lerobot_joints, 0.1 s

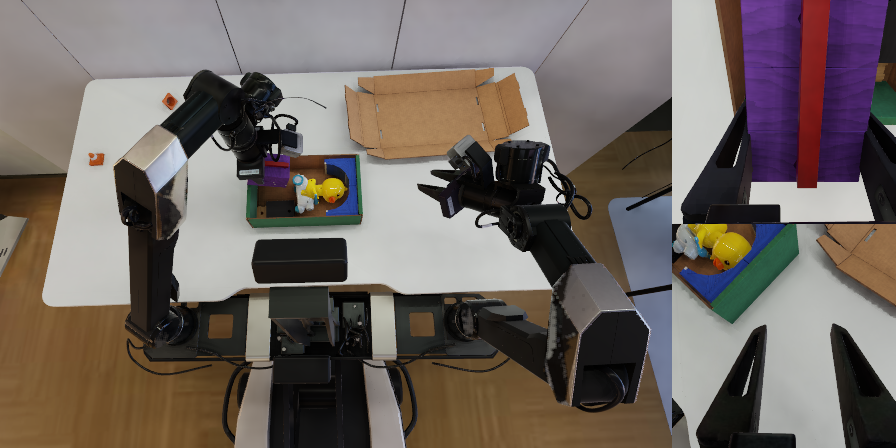R joints 3 75 -44 17 36 -22, 250 -220 170, 53 60 -60, 68 -72 -13, 41. L joints -33 126 -119 79 -4 55, 313 121 104, 2 -7 -100, -100 -3 -2, 54. Camera -48 -36 820, 31 0 -95, -1 -100 0
{"right_j1.pos": 2.8, "right_j2.pos": 75.2, "right_j3.pos": -44.5, "right_j4.pos": 16.9, "right_j5.pos": 36.3, "right_j6.pos": -22.4, "right_grip.pos": 42, "left_j1.pos": -32.6, "left_j2.pos": 126.5, "left_j3.pos": -119.3, "left_j4.pos": 79.5, "left_j5.pos": -3.9, "left_j6.pos": 55.1, "left_grip.pos": 56}

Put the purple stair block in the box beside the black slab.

{"right_j1.pos": 2.8, "right_j2.pos": 75.2, "right_j3.pos": -44.4, "right_j4.pos": 16.9, "right_j5.pos": 36.3, "right_j6.pos": -22.4, "right_grip.pos": 41, "left_j1.pos": -34.2, "left_j2.pos": 129.5, "left_j3.pos": -123.2, "left_j4.pos": 81.6, "left_j5.pos": -2.8, "left_j6.pos": 54.0, "left_grip.pos": 14}
